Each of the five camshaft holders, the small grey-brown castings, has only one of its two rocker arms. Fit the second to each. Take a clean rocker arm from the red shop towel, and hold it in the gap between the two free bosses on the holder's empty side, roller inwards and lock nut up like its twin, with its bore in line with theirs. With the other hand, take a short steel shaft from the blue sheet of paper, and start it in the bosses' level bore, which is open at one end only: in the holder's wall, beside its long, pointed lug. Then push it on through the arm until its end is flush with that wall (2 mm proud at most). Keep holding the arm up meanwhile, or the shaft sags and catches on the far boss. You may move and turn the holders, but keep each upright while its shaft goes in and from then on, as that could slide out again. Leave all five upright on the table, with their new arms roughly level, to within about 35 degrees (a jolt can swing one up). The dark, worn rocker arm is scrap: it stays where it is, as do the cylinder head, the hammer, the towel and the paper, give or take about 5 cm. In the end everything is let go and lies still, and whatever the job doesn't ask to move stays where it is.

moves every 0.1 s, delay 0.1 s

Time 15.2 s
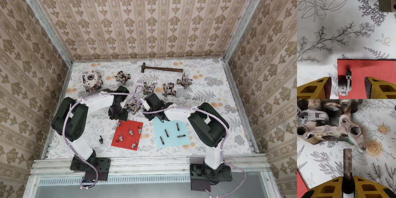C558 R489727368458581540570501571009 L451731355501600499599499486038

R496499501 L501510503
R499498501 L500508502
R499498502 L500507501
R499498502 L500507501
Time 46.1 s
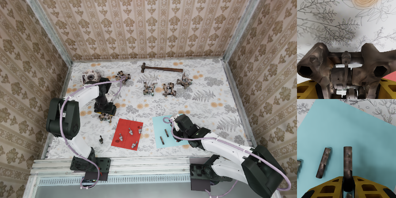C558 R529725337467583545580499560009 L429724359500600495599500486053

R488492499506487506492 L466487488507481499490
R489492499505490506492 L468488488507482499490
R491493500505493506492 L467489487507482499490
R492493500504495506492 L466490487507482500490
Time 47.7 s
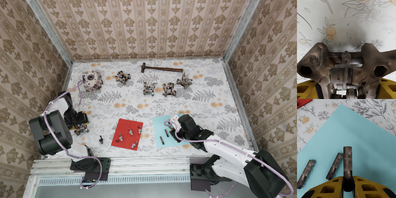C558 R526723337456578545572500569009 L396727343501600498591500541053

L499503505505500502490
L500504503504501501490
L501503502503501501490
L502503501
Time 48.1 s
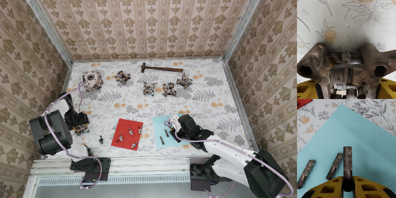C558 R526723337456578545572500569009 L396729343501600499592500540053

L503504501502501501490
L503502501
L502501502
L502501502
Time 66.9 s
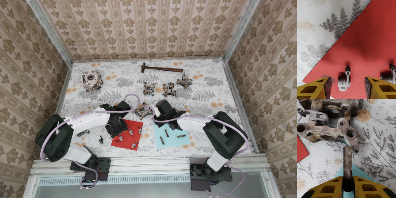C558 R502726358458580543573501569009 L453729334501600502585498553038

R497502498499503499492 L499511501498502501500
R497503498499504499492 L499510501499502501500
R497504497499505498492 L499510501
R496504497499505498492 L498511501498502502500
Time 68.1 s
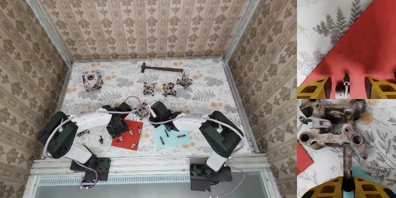C558 R499726358461580546577501564009 L452733334500600500586500552038

R503503497
R502502498
R501501498
hold
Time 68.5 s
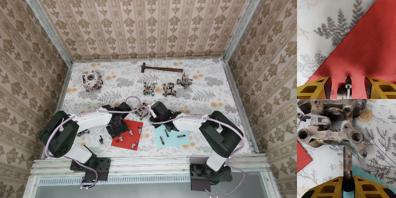C558 R500727357462581545577500564009 L452733334500600500586500551038

hold
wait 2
R498500501
R497501503500499499492
R497502504
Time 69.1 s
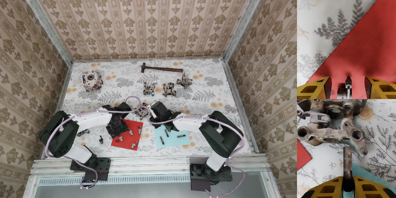C558 R500727357462581545577500564009 L452733334500600500586500551038

R496503504
R497504503
R497504503
R498502503
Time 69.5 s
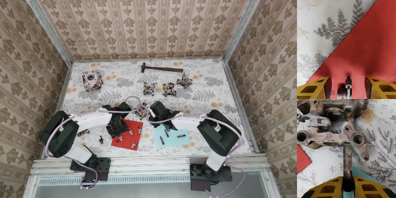C558 R499728358463582544577500564009 L452733334500600500586500551038

R498501502
hold
hold
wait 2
R499500502500500500492
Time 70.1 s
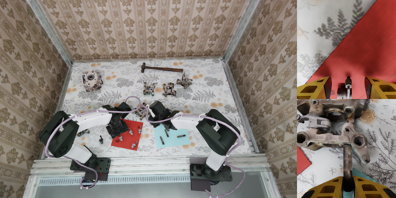C558 R498728358463582544577500564009 L452733334500600500586500551038

R498500502500501501492
R498500502
R498501502499502501492
R498501502
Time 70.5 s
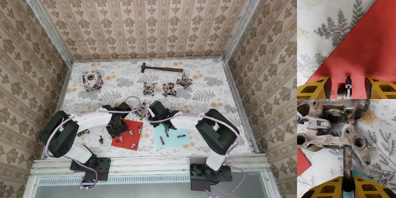C558 R498729359463582544577500564009 L452733334500600500586500551038

R498500502499503502492
R499500501499503502492
R499501501498503502492
R498501502498503502492
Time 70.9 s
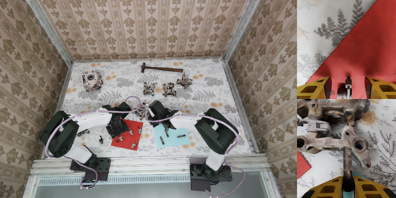C558 R498729359463582544578501563009 L452733334500600500586500551038

R497500503498504502492
R498500501498504502492
R500501500499503502492
hold
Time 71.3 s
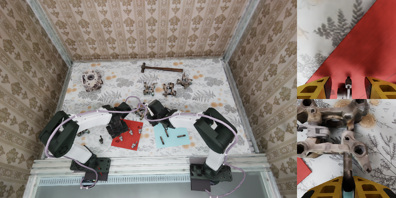C558 R497729360463582544579503561009 L452733334500600500586500551038

hold
hold
hold
hold
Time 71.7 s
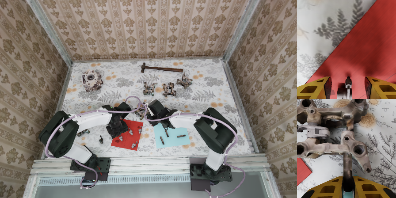C558 R497729360463582544580503561009 L452733334500600500586500551038

hold
hold
hold
hold
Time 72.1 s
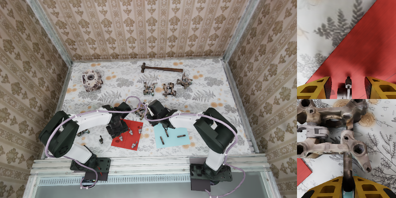C558 R497729360463582544580504560009 L452733334500600500586500551038

hold
R501500500498498497492
R501499501497496495492
R501498502495494493492
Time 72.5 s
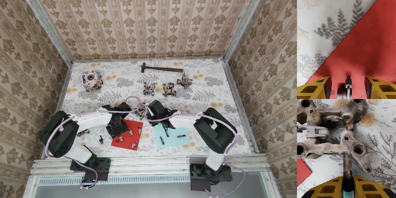C558 R497729360463582544580504560009 L452733334500600500586500551038

R501497503494492492492
R501498502495492493492
R501499500497494495492
R501499500497495497492
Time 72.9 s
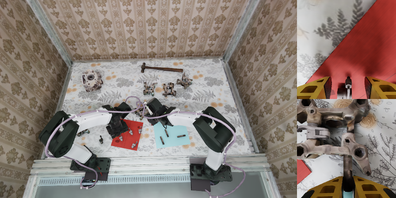C558 R496728360466585541578500563009 L452733334500600500586500551038

R501499500497496498492
R500499500497496498492
R498500502498500500492
R496501504499504503492
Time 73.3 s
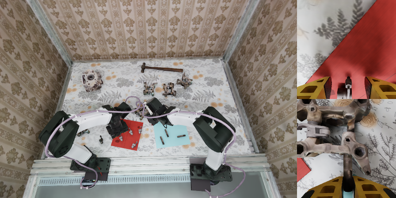C558 R497728361467585540577500564009 L452733334500600500586500551038

R494501505499506504492
R493501506499507504492
R493501506499506504492
R495501505500504503492
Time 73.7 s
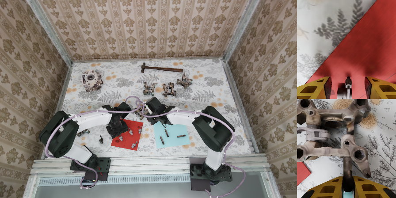C558 R496728361467585540579502562009 L452733334500600500586500551038

R497501504500503502492
R497501504500503502492
R497501504500503502492
R497501504500503502492
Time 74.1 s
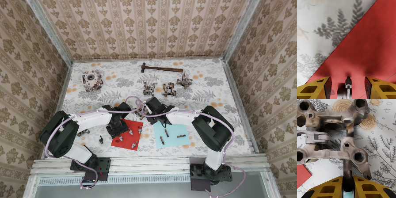C558 R496728362467585540579502561009 L452733334500600500586500551038

R497501503
R498501502
hold
hold
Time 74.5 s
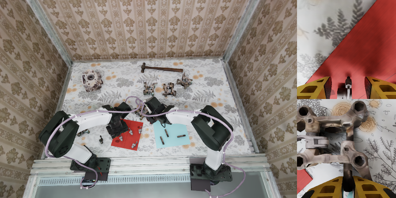C558 R495728362466585541581504559009 L452733334500600500586500551038

hold
hold
R500501500500500500514 L500500500500500500462
R500500500500500500505 L500500500500500500461
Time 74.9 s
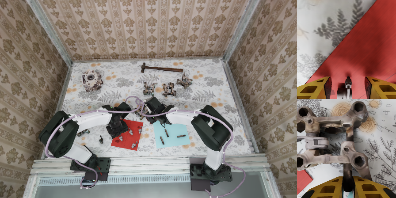C558 R495728362466585541581504559010 L452733334500600500586500551016

L500499499500500501484
R502500502 L499497498500500501495
R502499500 L498492498499501501495
R502497499 L498487496499502501495
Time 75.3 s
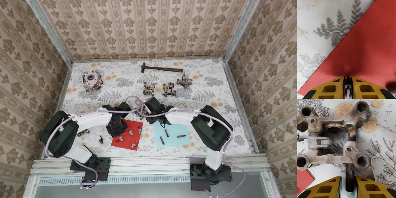C558 R494728362466585541580504559014 L452733334500600500586500551006

R504493497 L496478508500510501495
R506488495 L494471519502518500495
R506483495502501501500 L490469543504532499495
R507477496504502502500 L487472558505544499495
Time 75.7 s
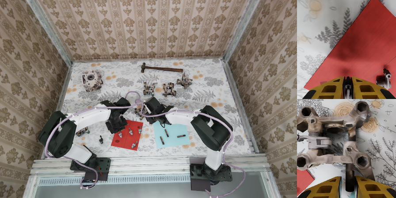C558 R494728362466585541580504559014 L452725341502600503591497542006

R509474495514508507500 L493477566505553501495
R511472494525514513500 L501482566504560502495
R513477491534519517500 L519482559505564502495
R506475492541521522500 L531480554506565501495
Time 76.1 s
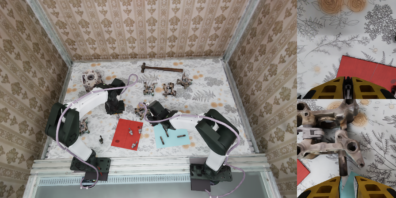C558 R500730356467575557586499551014 L453715369505599510599496489006

R501474500542521523500 L548480542505564501495
R498471508541521524500 L559482534505561501495
R497476513535519522500 L568487523504556501495
R500480510529517519500 L571492516504550500495
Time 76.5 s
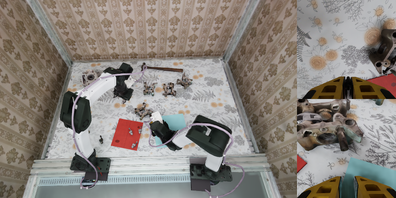C558 R501733354468552579592495540014 L468708383511598514582499442006

R501478507522513515500 L555513506502535500495
R501479504516509512500 L541531499501523500495
R502479502511506509500 L531538488499513501495
R503483501508504506500 L531535484499507500495
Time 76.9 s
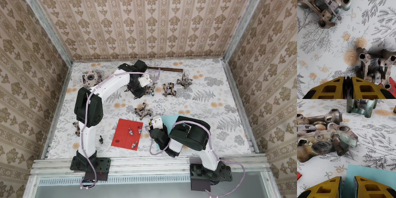C558 R500731356471536589595499531014 L482711383514598511563500422006

R503487499505503503500 L532528484500505499495
R503490497504502502500 L530522486501503498495
R503492496503501501500 L523518492
R503493496 L516517495
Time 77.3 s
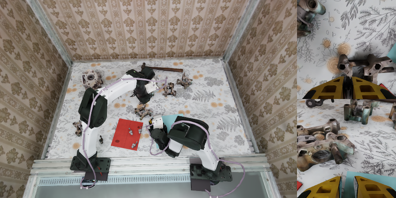C558 R500729357472532590596501529014 L490716378514598510558500419006

R502495497 L511516498
R501495499 L508515499
R500495500 L507514500
R500497500 L506514500
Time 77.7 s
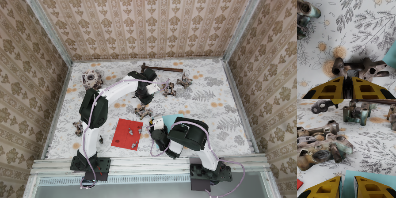C558 R501729356472531591596501529014 L491716378515598510559500419006

R500497500 L506514499
R499497500 L506514499
R499497500 L506512499
R499497500 L504507500
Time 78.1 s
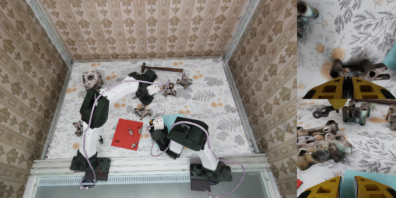C558 R501729356473531591596501529014 L492719377515598510559499419006

R499497500 L502502502
R499497500
R499498500
hold
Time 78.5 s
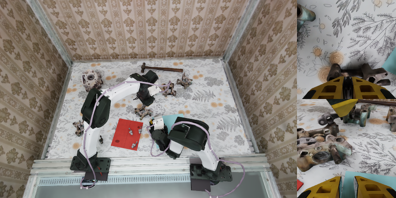C558 R501728356472531591596501529014 L493720377516598511559500419006

hold
hold
hold
R499502501500500499486 L499501499499500502495
R498502502499500499486 L500503498
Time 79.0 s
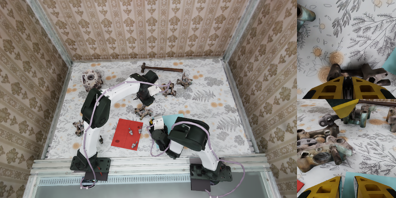C558 R501728356472530591596501529004 L493720377516598511559499419006

R497503503 L501505497498500503495
R496503504 L502506495498500503495
R495504505 L503505495497500504495
R494504506 L503503496498500504495
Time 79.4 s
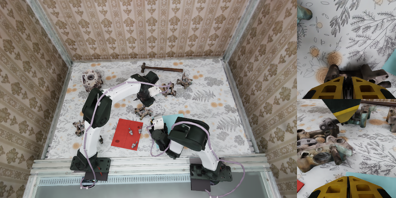C558 R501727356472530591596501529000 L493722376514599509559499419006

R495505506 L502500498
R496507505 L500497499
R498508504 L499496500
R499508503 L499495500
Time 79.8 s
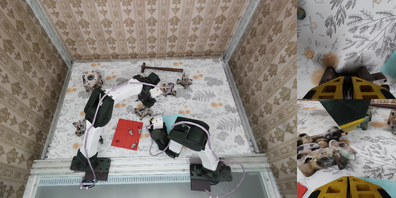C558 R499727357472529591596502529000 L494723376513599508559499419006

R499509503 L500495500
R499509503 L500495500
R499509502498500497500 L500496500
R500510500498499497500
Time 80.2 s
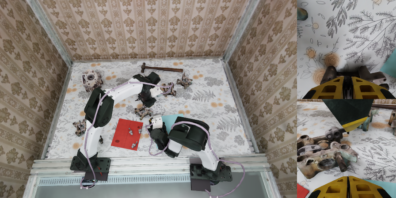C558 R498726357472529591596503529000 L494722376512599509559500419006

R501510500498499497500 L498501498
R501507500
R501503500
hold
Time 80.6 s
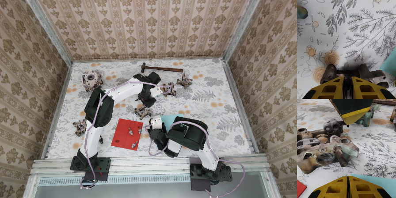C558 R499729357472531591595500530000 L494722376511599508559500419006

hold
hold
hold
hold
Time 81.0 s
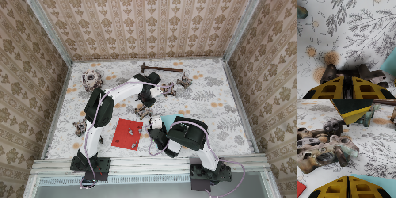C558 R499729357472532591595500530000 L494722376511599508559500419006

hold
R499499503 L499502499500501500494
R498499505 L498504498499502501494
R497498507 L498506498498503502494
R495498508 L498509498497504503494
R496499506 L498510497497504504494
R497501503 L499505499498504503494
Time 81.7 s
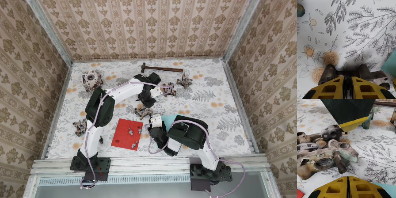C558 R498728359472531591596501529000 L493726375508600505559499419006

R498502501 L500499500499504501494
R498502500 L501496501500503500494
R498501500 L501496501500503500494
R498501500 L500497501500503500494
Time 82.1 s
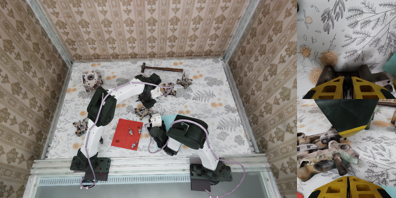C558 R498728360472531591596501529000 L493725375508600505558499418006

L500498500
hold
hold
hold
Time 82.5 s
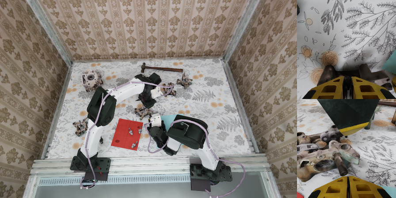C558 R498729360472531591596500530000 L493725375508600504556499417006

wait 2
L500503500
L499506500499499501494
L499508499
L499510499498499502494
L499508499
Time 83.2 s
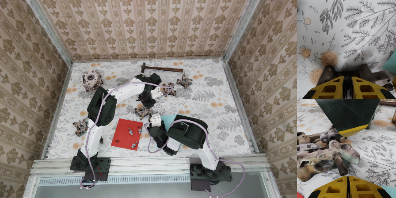C558 R498729360472531591596500530000 L493726375507600504556499417006

L500505500
hold
hold
hold
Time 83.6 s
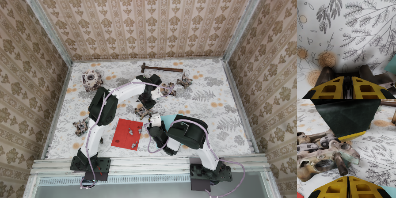C558 R498729360472531591596500530000 L493727375506600503556499417006

hold
hold
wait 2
L499501500499498501494
L500501500498497501494
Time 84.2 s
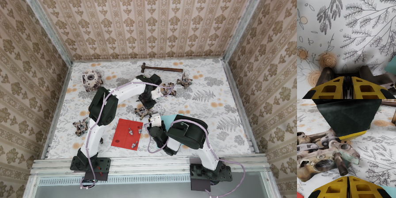C558 R498729360472531591596500530000 L493727375506600502556499417006

L499501500498497501494
hold
L498500498
hold
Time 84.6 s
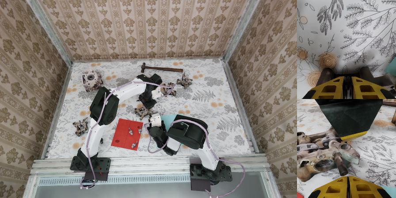C558 R498729360472531591596500530000 L493728375505600501557498418006

hold
hold
hold
R498499502
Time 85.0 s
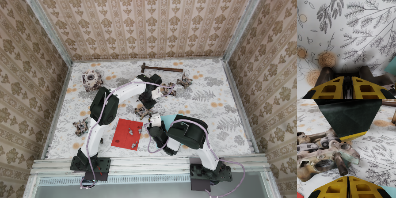C558 R498729360472531591596500530000 L493728375505600501558498418006

R497499504
R496499505
R496500505
R496501506
R497501507
